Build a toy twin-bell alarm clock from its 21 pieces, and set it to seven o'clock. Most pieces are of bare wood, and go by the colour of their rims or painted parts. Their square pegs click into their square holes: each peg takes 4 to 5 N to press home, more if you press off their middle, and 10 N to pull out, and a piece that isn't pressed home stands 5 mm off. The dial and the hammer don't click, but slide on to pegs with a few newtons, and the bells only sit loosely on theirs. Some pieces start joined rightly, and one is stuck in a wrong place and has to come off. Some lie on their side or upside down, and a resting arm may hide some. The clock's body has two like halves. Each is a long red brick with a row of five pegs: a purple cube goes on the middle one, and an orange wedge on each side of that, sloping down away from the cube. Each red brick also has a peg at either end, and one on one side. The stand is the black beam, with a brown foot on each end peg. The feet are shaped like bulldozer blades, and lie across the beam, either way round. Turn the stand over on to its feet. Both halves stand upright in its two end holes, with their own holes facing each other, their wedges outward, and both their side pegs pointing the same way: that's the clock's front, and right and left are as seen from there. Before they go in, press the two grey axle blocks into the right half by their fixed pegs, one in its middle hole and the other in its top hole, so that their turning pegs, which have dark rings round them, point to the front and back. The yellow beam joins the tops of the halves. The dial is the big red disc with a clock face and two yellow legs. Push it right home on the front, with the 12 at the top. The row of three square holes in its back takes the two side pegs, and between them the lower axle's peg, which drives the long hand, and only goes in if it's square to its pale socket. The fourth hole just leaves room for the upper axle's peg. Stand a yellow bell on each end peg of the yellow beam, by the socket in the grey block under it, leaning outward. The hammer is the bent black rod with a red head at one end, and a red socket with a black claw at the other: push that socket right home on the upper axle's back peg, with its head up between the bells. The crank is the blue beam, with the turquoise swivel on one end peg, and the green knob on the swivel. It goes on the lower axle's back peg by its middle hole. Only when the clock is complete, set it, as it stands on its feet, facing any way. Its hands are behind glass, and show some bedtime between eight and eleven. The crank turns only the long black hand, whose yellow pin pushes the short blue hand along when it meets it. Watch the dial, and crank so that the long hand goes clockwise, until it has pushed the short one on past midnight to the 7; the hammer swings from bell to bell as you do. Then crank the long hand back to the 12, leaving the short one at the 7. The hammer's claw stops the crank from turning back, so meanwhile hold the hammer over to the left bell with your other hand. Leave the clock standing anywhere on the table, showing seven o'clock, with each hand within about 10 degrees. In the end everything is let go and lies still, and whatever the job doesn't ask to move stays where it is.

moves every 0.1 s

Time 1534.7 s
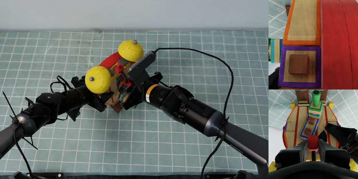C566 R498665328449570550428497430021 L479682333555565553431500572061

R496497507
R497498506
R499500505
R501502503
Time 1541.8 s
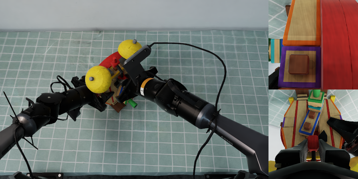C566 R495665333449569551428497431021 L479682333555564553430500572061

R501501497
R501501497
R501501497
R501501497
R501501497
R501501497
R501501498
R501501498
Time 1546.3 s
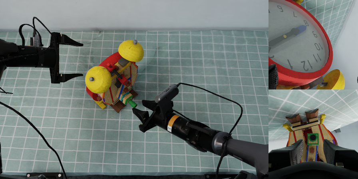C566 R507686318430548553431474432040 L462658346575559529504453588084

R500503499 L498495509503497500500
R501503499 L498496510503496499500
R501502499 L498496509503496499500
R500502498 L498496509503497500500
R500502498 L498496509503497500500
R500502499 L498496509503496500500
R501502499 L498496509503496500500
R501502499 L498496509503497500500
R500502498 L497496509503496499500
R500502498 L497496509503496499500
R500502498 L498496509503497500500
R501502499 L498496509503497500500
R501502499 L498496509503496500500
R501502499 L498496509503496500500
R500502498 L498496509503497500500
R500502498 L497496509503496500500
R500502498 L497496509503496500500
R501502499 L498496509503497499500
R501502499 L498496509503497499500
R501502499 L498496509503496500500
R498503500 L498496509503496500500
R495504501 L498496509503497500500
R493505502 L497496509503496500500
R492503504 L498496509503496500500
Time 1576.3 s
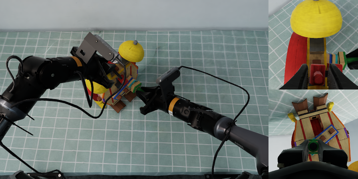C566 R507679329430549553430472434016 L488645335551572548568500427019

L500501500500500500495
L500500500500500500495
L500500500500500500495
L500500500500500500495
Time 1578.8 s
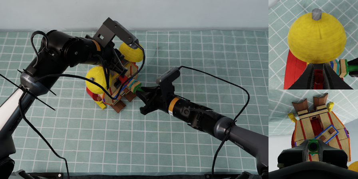C566 R507679329430549553430472434016 L494645342542581540569500427009

L504501504
L504501504498500502500
L503500502
hold
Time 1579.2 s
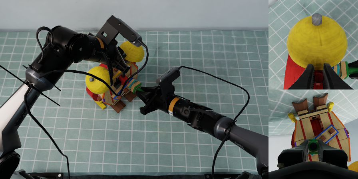C566 R507679329430549553430472434016 L496645343541582539569500427009

hold
hold
hold
hold
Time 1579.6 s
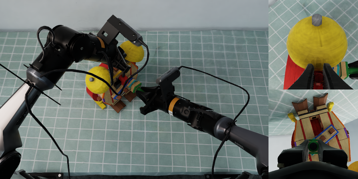C566 R507679329430549553430472434016 L496645343541583539569500427009

hold
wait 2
R501503500
R502505501
R502508501
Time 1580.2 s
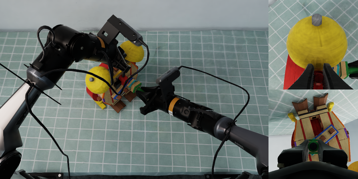C566 R507679329430549553431473433016 L496645343540583539569500427009

R501511500
R501513500
R501512499
R500513499
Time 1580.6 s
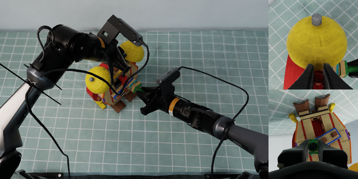C566 R508681329430548553431474433016 L496645343540583539569500427009

R500514498
R499515498
R499513498
R498513496
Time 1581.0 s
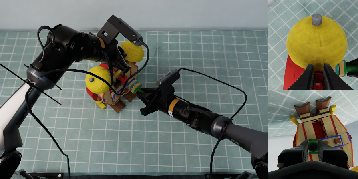C566 R508683330431548553430474433016 L496645343540583539569500427009

R497513495
R496513494
R496512494
R495511493
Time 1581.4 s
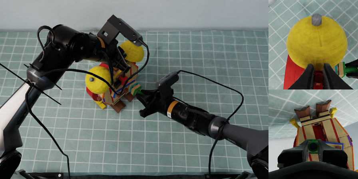C566 R507686329431549553430473434016 L496645343540583539569500427009

R494511493
R493511492
R494508493
R494507493
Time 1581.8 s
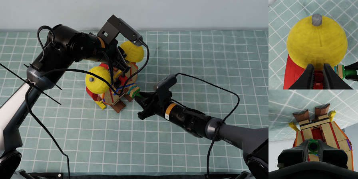C566 R506688328431550553429473435016 L496645343540583539569500427009

R493507493
R492507491
R494505493
R494504493
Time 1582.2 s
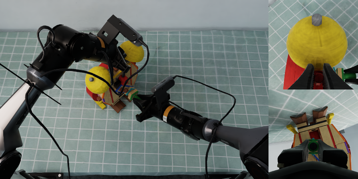C566 R505690326431550553429472435016 L496645343540583539569500427009

R493503492
R492503491
R493502493
R494501493
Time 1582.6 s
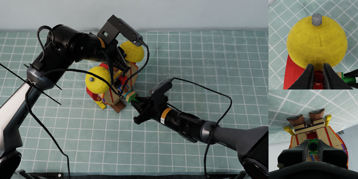C566 R503690324431550553430472435016 L496645343540583538569500427009

R494500493
R493500492
R495500494
R495499494
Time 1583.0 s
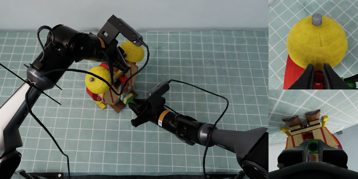C566 R501690322431550552430472434016 L496645343540583538569500427009

R496498494
R495498493
R497498495
R498498496
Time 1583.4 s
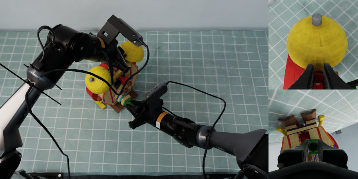C566 R499689321430549552431472433016 L496645343540583538569500427009

R498497496
R497497495
R498498496
R499498497
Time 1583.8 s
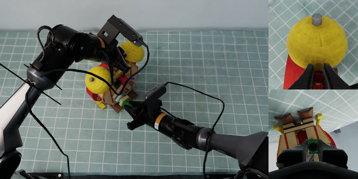C566 R497687319430548552431472433016 L496645343540583538569500427009

R499497497
R498496496
R499497497
R499497497
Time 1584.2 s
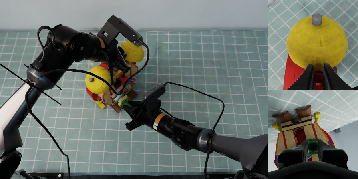C566 R497686319430548553431472433016 L496645343540583538569500427009

R499496497
R499495497
R499496497
R500497498
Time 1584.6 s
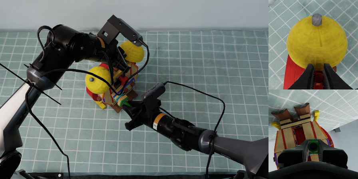C566 R496684318430548553431472434016 L496645343540583538569500427009

R500497498
R500498498
hold
R500501498
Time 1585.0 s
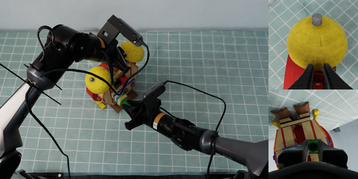C566 R496682318430549553430472434016 L496645343540583538569500427009

R500501498
R500502498
R500502498
R500502498
R500502498
R500502498
R500502498
R500501499
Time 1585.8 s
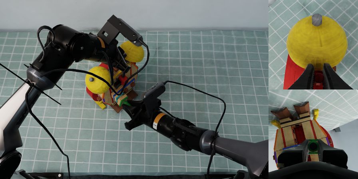C566 R496682318430549553430473434016 L496645343540583538569500427009

hold
R500501499
R500501499
R500501499
R500501499
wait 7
L500500500500500500527
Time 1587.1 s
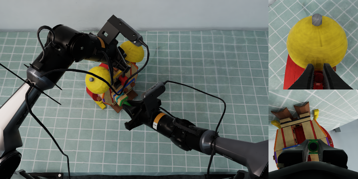C566 R496682318431549553430473434016 L496645343540583538569500427015

L499500500500500500527
L499500500500500500515
hold
hold
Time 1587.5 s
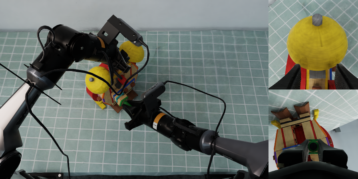C566 R496682318431549553430473434016 L496645343540583538569500427035

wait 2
L499493498
L497486496
L492472491502500498500
L488461488504499497500
